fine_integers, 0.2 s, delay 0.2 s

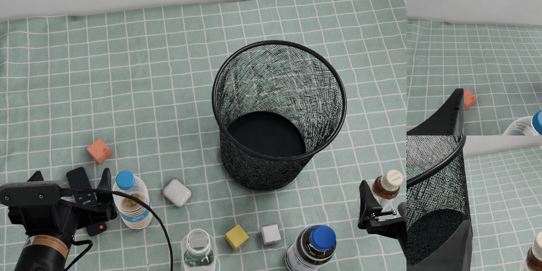R 234 -292 254, 93 -3 -37, -8 -99 -11, 100. L 295 215 315, 87 -16 -47, -12 -99 10, 100. Camera 16 52 1055, 40 -5 -91, -13 -99 0
23356,-29208,25402,-25610,1963,-17317,9980,29467,21464,31541,25706,-808,15195,9980

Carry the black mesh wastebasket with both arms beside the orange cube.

26522,-28534,27753,-25203,2711,-17352,9980,33566,16955,32254,25837,-649,14433,9980
